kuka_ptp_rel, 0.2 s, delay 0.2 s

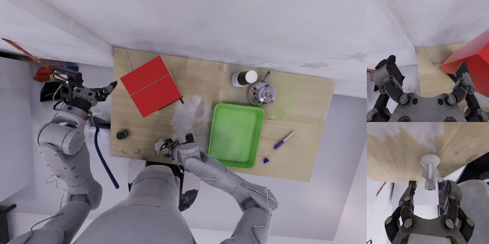R joints -72 -51 26 -114 108 44 -51, 142 -10 89, -16 47 -87, -94 -34 -1, 70. L joints 89 -84 -93 -126 77 -6 -64, 459 241 303, 80 -13 -59, -15 -99 1, 121. Camera 435 -65 912, -18 -3 -98, 11 -99 1

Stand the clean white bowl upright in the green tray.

R: PTP_REL {A1 1.80, A2 -1.14, A3 -3.17, A4 2.88, A5 -1.41, A6 -1.83, A7 2.30}
R: GRIP(65.8)
